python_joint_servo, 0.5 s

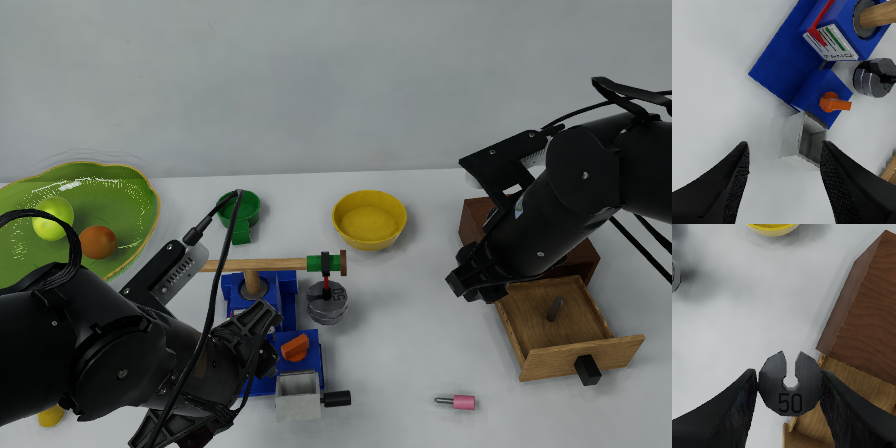R joints 25 100 -68 7 43 -10, 357 -126 93, 31 15 -94, 48 -88 2, 44. L joints -35 81 -42 3 30 -84, 245 112 92, 34 -22 -91, 61 -69 39, 49. Camera 8 25 540, 69 0 -72, -3 -100 -3
right.servo_j([0.435, 1.752, -1.181, 0.118, 0.752, -0.166])
right.gripper.move(0.044)
left.servo_j([-0.613, 1.419, -0.730, 0.055, 0.523, -1.461])
left.gripper.move(0.049)

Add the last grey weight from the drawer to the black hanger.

right.servo_j([0.425, 1.880, -1.350, 0.419, 0.889, -0.955])
right.gripper.move(0.039)
left.gripper.move(0.050)
